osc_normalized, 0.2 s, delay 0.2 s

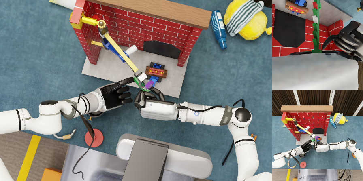R 407 -1 205, 73 47 -49, -53 85 1, 18, tips -13 80 127, -11 122 133, -17 90 80, -35 89 75, -54 94 72. L 432 43 203, 76 -58 30, 24 -18 -95, 29, tips 20 70 129, 23 121 135, 24 86 78, 40 87 71, 58 93 65. Camera 195 -17 1360, 17 4 -98, 21 -98 0

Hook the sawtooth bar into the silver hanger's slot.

[0.000, 0.000, 0.000, 0.000, 0.000, 0.000, 1.00, 0.000, 0.000, 0.000, 0.000, 0.000, 0.000, 0.000, 0.000, 0.000, 0.000, 0.000, 0.000, 0.000, 0.000, 0.000, 0.007, -0.026, 0.010, 0.002, -0.008, -0.018, 0.32, 0.000, 0.000, 0.000, 0.000, 0.000, 0.000, 0.000, 0.000, 0.000, 0.000, 0.000, 0.000, 0.000, 0.000, 0.000]
